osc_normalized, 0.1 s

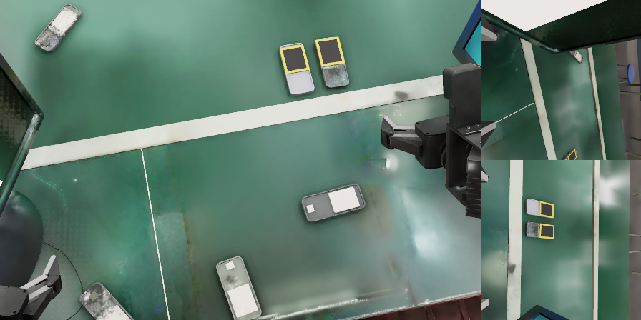R 477 -276 260, 75 2 -66, 3 -100 0, 106. L 362 331 272, 79 -23 -57, -28 -96 0, 80. Camera 134 69 1131, 34 -7 -94, -19 -98 0

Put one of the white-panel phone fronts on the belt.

[0.001, 0.000, 0.002, 0.000, 0.000, 0.000, -1.00, -0.019, -0.023, -0.063, 0.025, 0.078, -0.100, -0.33]
